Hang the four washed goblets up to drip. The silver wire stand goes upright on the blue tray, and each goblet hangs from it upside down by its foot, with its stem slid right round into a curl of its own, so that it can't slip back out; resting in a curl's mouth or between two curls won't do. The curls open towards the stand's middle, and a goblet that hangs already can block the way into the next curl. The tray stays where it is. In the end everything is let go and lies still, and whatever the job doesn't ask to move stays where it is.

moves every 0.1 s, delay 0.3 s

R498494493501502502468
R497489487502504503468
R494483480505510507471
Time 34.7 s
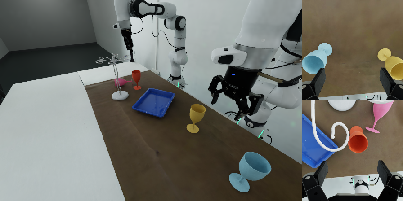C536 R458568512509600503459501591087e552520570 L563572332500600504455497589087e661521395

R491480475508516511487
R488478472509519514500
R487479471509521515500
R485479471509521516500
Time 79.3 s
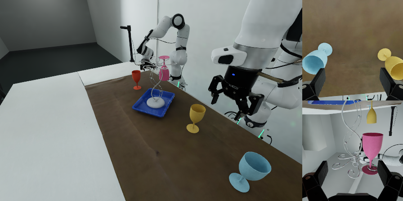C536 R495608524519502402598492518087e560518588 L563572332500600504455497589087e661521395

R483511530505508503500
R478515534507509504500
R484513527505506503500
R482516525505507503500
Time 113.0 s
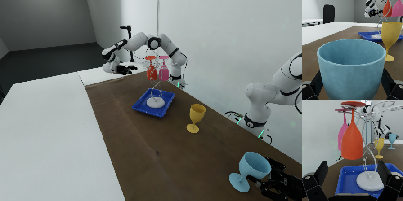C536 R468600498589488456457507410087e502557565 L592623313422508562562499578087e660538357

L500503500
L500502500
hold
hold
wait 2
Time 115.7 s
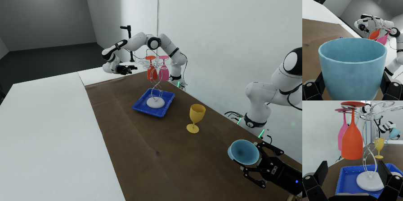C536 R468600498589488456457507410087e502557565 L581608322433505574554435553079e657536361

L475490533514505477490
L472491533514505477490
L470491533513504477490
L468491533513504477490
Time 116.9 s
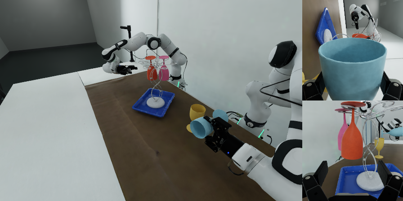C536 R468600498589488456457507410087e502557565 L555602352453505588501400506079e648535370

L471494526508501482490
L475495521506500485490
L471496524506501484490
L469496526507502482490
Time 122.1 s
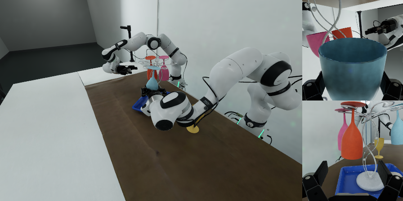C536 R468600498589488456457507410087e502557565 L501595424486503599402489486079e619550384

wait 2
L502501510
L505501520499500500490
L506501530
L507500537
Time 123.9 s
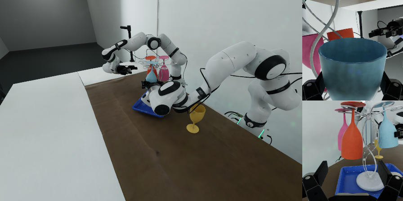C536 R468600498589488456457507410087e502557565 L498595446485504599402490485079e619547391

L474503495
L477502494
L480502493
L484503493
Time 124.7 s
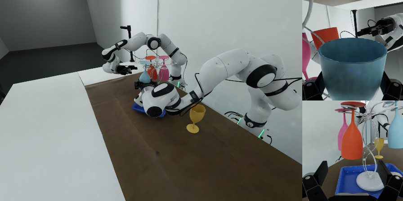C536 R468600498589488456457507410087e502557565 L488594442482503598402489483079e613555390

L499506490498504500490
L501507489498504500490
L502508491497504501490
L502508494497504501490
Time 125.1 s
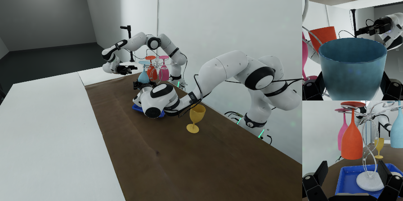C536 R468600498589488456457507410087e502557565 L487593441482502598402490482079e612557389

L501508497497504501490
L501508499497504501490
L501508499497504501490
L501508499497504501490
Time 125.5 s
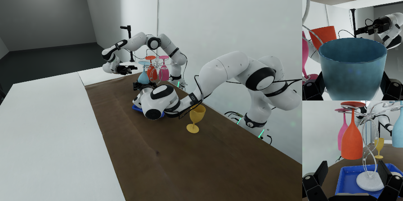C536 R468600498589488456457507410087e502557565 L487593439482502598402490482079e612557388

L501507499497504501490
L499505499497503501490
L498502501
L498500502
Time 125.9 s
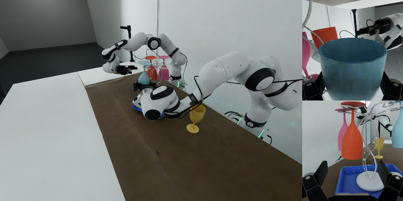C536 R468600498589488456457507410087e502557565 L487594438484502599402489484079e612558388

L499499502
hold
hold
hold
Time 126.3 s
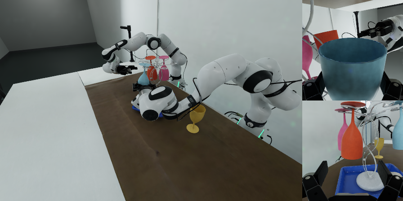C536 R468600498589488456457507410087e502557565 L487595439486504599402488487079e610560388

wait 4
L503498498501500499490
L504498496
L505498493
L506498490
L508499491
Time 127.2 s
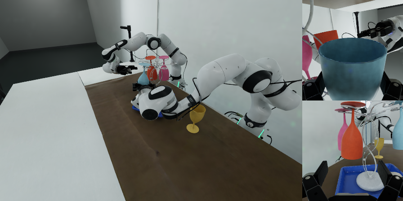C536 R468600498589488456457507410087e502557565 L487595439486504599402489487079e610560388

L511500492
L512500496
L514500499501500499490
L514499502
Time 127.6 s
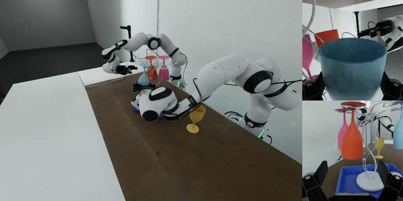C536 R468600498589488456457507410087e502557565 L487595436486504599401489487079e611560388

L515498503502499499490
L514498504503499499490
L513498505504499499490
L512498505505499500490
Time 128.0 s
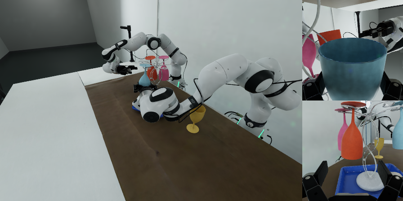C536 R468600498589488456457507410087e502557565 L489596436487504599401491487079e611559387

L511497506505499500490
L509496507506498500490
L508494507507498501490
L507493507507498501490
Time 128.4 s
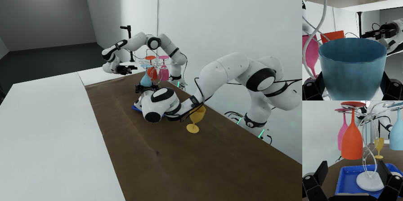C536 R468600498589488456457507410087e502557565 L492597438488503599401494488079e612558388

L507493507508497501490
L506494507508497501490
L506495508508497501490
L505497506507497501490
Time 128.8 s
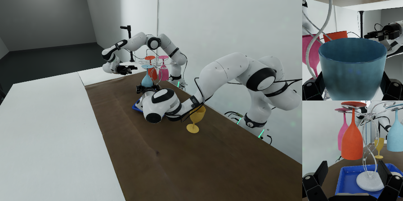C536 R468600498589488456457507410087e502557565 L493598439489501599401496489079e612557388

L504500505506497502490
L503500503505497502490
L503500503504497502490
L503500502504498502490
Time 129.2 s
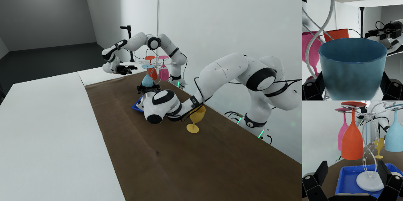C536 R468600498589488456457507410087e502557565 L494598441488498599401498488079e612557388

L503500502504498503490
L502500502504497503490
L502500502504497503490
L501499501503497502490
hold
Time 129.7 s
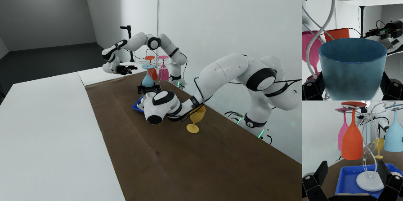C536 R468600498589488456457507410087e502557565 L494598441488497599401499488079e612557388

hold
hold
hold
hold
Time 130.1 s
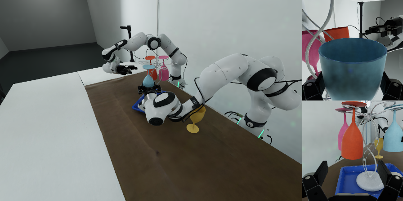C536 R468600498589488456457507410087e502557565 L495598442487493599401497487079e613557387

hold
hold
hold
L499499500500500500514
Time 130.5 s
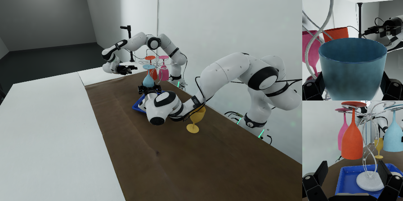C536 R468600498589488456457507410087e502557565 L495598441486494599401497486079e613556387

L500500500500500500508
L500500500500500500508
L500500500500500500505
L501500491
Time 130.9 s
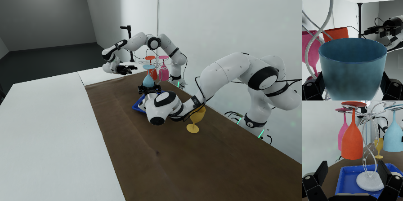C536 R468600498589488456457507410087e502557565 L495598441486494599401497486083e614556387

L503501482
L504502471
L507502464
L513505458
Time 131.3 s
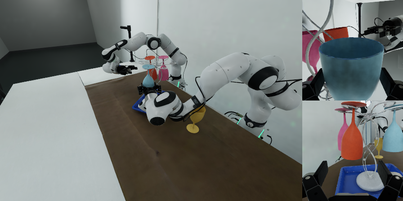C536 R468600498589488456457507410087e502557565 L494599441485494599401497485087e614556387

L518508455500503500500
L519510461499504500500
L525514464498504500500
L530517466497505500500
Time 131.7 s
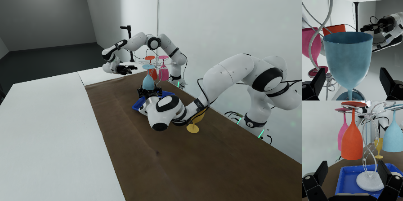C536 R468600498589488456457507410087e502557565 L495598429482492598402497482087e615556383

L534519466497505500500
L538519465497505499500
L541518465496506499500
L543517466495506499500
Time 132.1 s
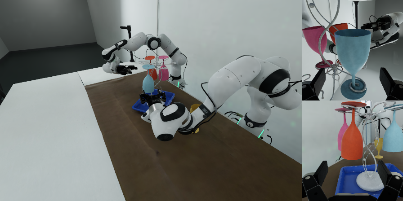C536 R468600498589488456457507410087e502557565 L501600417483491598402497482087e617556378

L544516467494507499500
L544515467494507499500
L544515468493507499500
L544516468493508498500
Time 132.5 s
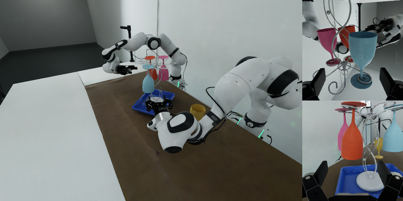C536 R468600498589488456457507410087e502557565 L510604406485492598401496484087e620555374

L545517468493508498500
L545517468493508498500
L545517469493508498500
L546517469493508498500
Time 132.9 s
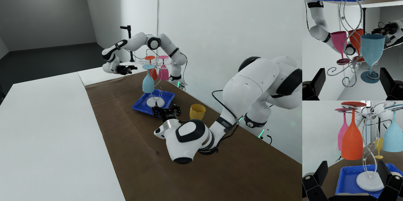C536 R468600498589488456457507410087e502557565 L520608396488496599401496488087e623554370

L546517469493509498500
L547518469493509498500
L547518470493509498500
L546518470493509498500
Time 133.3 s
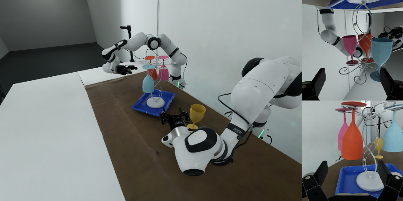C536 R468600498589488456457507410087e502557565 L531612386493501600400496493087e625553367

L547519471492510498500
L547520471492510497500
L547520472492510497500
L546521477491511497500
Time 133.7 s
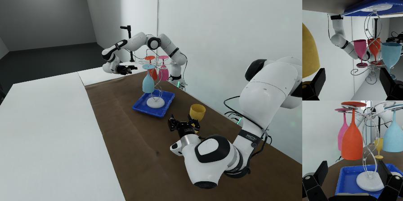C536 R468600498589488456457507410087e502557565 L542616377498506600400496498087e628553364

L543521483491511497500
L539519489491511497500
L534516493492510497500
L530512495494509497500
